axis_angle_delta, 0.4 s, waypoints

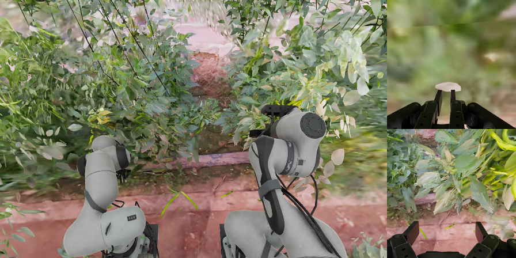R 344 -318 727, 45 2 -89, -3 -100 -4, 88. L 422 445 -8, -56 -2 -83, 4 -100 0, 17. Camera -126 -11 1509, 54 -2 -84, -1 -100 2

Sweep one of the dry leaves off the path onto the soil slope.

right gripper: 8.8
left position: 1.6 -0.4 -0.9; rotation: -0.35 -0.93 -0.14 3.7; gripper: 1.7
